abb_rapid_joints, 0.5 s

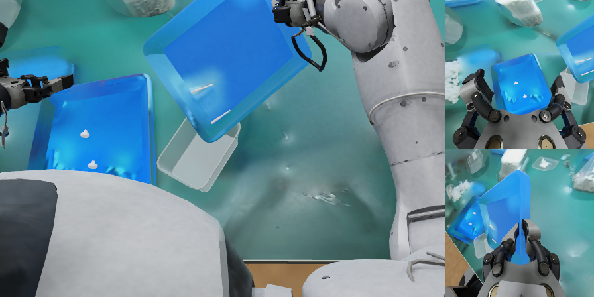R joints -56 -66 76 -90 -41 -17 57, 568 -140 252, 60 61 -52, 59 -77 -22, 6. L joints 90 -81 -101 -124 69 -12 -63, 451 288 240, 79 -14 -60, -16 -99 2, 121. Camera -3 -192 858, 43 19 -88, 7 -98 -17
T_ROB_R: MoveAbsJ [-55.9,-65.5,75.6,-90.1,-40.7,-17.0,57.2], vmax, fine, tool0;
T_ROB_R: g_MoveTo 5.6;
T_ROB_L: MoveAbsJ [90.3,-80.8,-101.2,-123.9,69.4,-11.6,-63.4], vmax, fine, tool0;
T_ROB_L: g_MoveTo 120.6;

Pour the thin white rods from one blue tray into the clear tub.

T_ROB_R: MoveAbsJ [-59.9,-66.0,79.2,-80.3,-37.5,-33.6,42.0], vmax, fine, tool0;
T_ROB_R: g_MoveTo 0.0;
